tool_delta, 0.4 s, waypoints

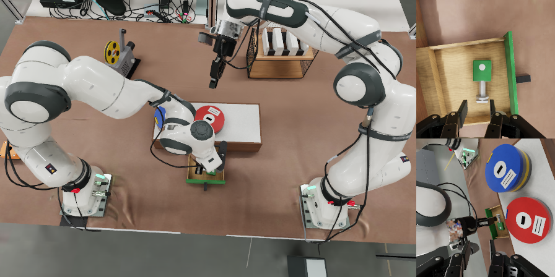R 28 782 563, -27 66 -70, 25 75 61, 33. L -21 1036 327, -1 100 -1, -16 -2 -99, 38. Camera 1116, 1 92 40, 100 -1 0

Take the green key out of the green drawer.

R500500500500500500499 L507498501501501499501
